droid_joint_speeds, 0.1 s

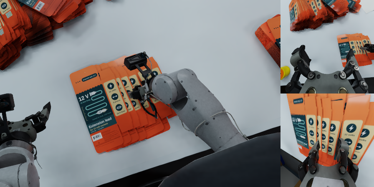R joints -65 -92 69 -72 -66 9 64, 456 -11 30, 29 40 -87, 18 -92 -36, 55. L joints 94 -50 -89 -125 53 18 -51, 446 303 253, 79 -6 -61, -8 -100 0, 120. Camera 196 61 1063, 24 -8 -97, -31 -95 0

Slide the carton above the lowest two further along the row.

[0.00, 0.00, 0.00, -0.01, 0.00, 0.00, 0.01, 0.55, 0.00, 0.00, 0.00, 0.00, 0.00, 0.00, 0.00, 0.00]
